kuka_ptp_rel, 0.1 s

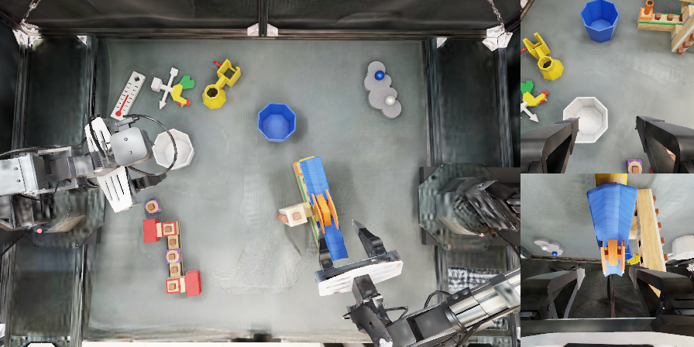R joints 37 4 22 -44 87 -54, -49 -146 177, 71 19 -67, -24 97 2, 57. L joints 12 -37 44 8 50 -13, 79 201 215, 21 -51 -83, -93 -36 -1, 56. Camera -8 10 864, 10 -1 -100, 1 -100 1

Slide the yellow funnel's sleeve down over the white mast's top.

R: PTP_REL {A1 -0.93, A2 -1.64, A3 0.05, A4 1.84, A5 -0.47, A6 1.99}
R: GRIP(57.5)
L: PTP_REL {A1 2.57, A2 4.46, A3 -0.37, A4 2.06, A5 -3.45, A6 -3.12}
L: GRIP(56.5)
